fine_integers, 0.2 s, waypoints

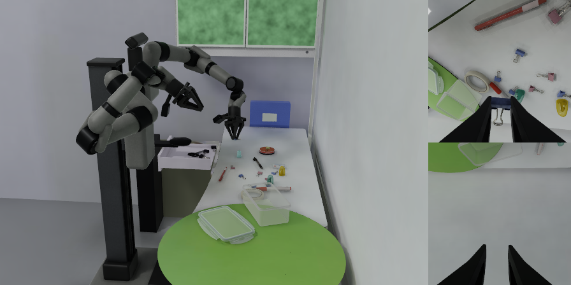R 280 -256 397, 79 1 -61, 2 100 4, 21. L 388 99 163, 4 -45 -89, 53 77 -36, 18. Camera 472 -1758 815, -9 94 -34, 100 9 0
27954,-25629,39699,403,22315,323,2139,38847,9940,16314,7961,27963,-6402,1815

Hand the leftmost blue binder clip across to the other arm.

27952,-25628,39696,402,22317,325,2136,39358,4675,17051,8539,27157,-8031,0
